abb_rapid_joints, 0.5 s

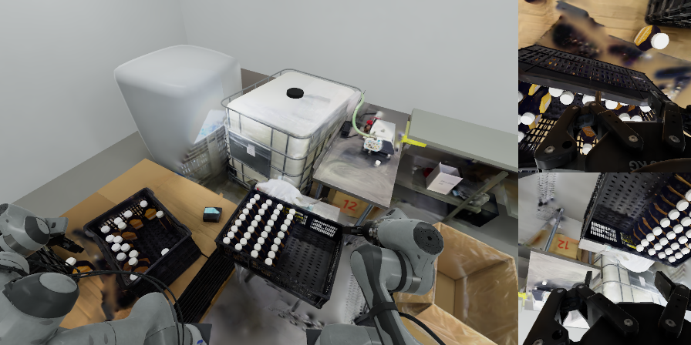R joints -3 -64 -7 -161 -2 126 -5, 349 -358 498, 50 2 -87, 1 100 2, 87. L joints -56 -21 113 -115 17 124 74, 301 811 323, 11 -3 -99, 40 92 2, 69. Camera -44 22 1228, 68 1 -73, 4 -100 3
T_ROB_R: MoveAbsJ [-3.3,-64.1,-7.4,-161.1,-2.1,126.3,-5.5], vmax, fine, tool0;
T_ROB_R: g_MoveTo 87.1;
T_ROB_L: MoveAbsJ [-55.9,-21.4,112.9,-115.3,16.9,124.4,73.9], vmax, fine, tool0;
T_ROB_L: g_MoveTo 68.6;

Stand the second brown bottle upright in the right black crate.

T_ROB_L: MoveAbsJ [-69.0,-33.7,124.2,-100.1,28.9,117.8,74.6], vmax, fine, tool0;
T_ROB_L: g_MoveTo 64.2;
